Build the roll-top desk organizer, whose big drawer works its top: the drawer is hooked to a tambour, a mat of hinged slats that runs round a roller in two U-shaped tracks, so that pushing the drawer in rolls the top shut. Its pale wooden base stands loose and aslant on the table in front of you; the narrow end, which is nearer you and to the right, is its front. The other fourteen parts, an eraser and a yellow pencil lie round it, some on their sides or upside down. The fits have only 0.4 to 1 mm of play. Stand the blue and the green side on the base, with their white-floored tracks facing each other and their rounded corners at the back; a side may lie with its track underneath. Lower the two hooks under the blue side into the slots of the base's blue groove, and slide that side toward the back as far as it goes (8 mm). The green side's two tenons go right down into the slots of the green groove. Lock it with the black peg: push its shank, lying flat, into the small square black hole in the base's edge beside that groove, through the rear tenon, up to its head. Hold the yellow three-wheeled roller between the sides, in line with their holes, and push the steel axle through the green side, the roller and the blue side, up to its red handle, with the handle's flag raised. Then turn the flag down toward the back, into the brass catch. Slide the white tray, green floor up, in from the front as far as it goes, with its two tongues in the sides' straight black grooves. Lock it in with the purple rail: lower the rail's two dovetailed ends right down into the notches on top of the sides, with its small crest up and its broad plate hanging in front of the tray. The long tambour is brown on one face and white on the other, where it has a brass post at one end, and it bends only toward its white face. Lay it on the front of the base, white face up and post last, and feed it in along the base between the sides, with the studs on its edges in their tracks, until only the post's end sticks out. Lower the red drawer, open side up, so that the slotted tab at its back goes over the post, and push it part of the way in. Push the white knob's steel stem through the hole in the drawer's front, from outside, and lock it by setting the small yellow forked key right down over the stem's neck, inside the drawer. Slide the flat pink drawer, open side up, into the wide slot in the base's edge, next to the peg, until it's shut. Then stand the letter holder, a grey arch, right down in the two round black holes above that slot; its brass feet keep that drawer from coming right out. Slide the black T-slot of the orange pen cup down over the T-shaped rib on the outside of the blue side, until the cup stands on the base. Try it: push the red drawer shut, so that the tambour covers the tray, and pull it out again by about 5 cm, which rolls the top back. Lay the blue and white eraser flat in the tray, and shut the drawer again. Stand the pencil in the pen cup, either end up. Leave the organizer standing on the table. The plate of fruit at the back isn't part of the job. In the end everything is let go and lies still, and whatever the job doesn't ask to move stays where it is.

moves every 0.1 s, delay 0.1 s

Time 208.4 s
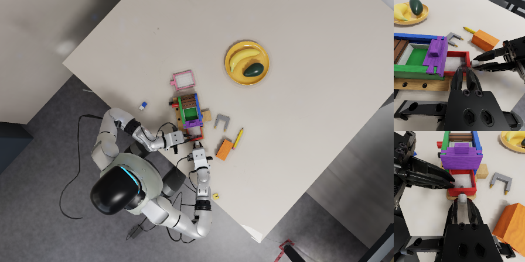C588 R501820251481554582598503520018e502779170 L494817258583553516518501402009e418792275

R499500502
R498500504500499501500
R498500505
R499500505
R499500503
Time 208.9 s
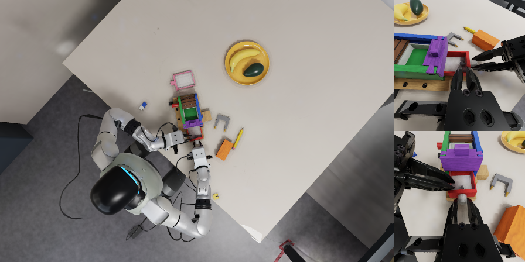C588 R501820253481554582598503521018e502780171 L494817259583553516518501402009e418792275

hold
R500500500
hold
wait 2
R500500500500500500514 L497492499
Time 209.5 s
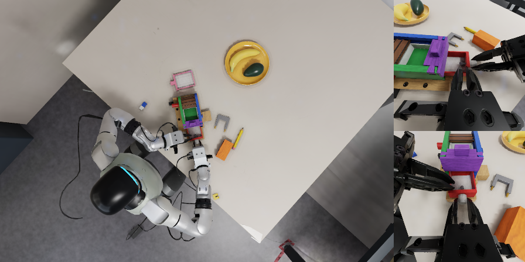C588 R501820253480554582598504521018e502780171 L494817259583553516518502402008e418792276

R500500500500500500509 L494484500
R502492494 L492474501
R503484488 L494465505501498497500
R503480485499498498500 L492460505500501494500
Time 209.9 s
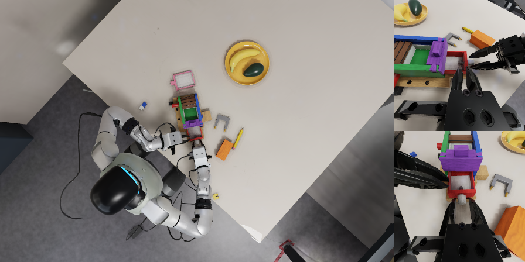C588 R502818251481554582598503521027e503778170 L492811257583554514516501401008e417789278

R501482485498496497500 L489457507500503492500
R500488488498496498500 L491463507501503492500
R501491485496493494500 L487468509500507489513
R502492481494489491500 L480472514500510486513
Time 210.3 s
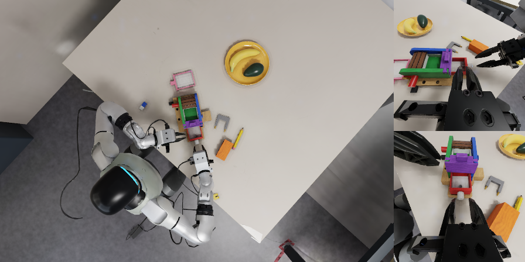C588 R502813248479556580597500525027e503771167 L488802259586550509511500401011e411783281

R505492477492485486505 L474484522501511482521
R505492477492483485505 L478491518502514478514
R505494476492483485509 L483504517503513478521
R506496475491484485506 L486511516505511480514
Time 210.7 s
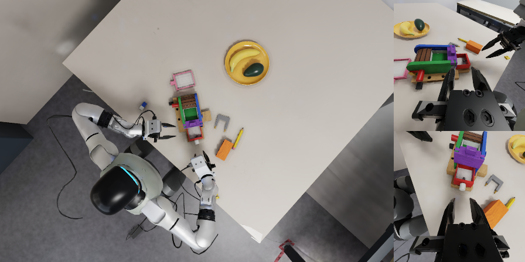C588 R503810240475566571591491541032e503763164 L478802264593538496498494400037e393774277

R506497475491484485509 L491514512505508485520
R507498474491484485506 L493516509504505491514
R508499474492483485509 L496512507503503495508
R508501473492483485507 L497510505503501497500
